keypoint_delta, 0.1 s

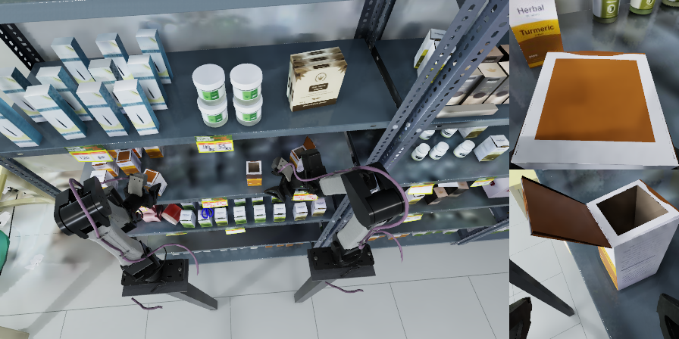R 42 888 469, -84 50 21, 32 14 94, 86. L -413 916 481, 28 40 87, 95 -2 -30, 56. Camera 974, -2 86 51, 100 2 0

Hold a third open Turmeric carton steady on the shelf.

R509482519494491502491472514 L499500504492501504502499499
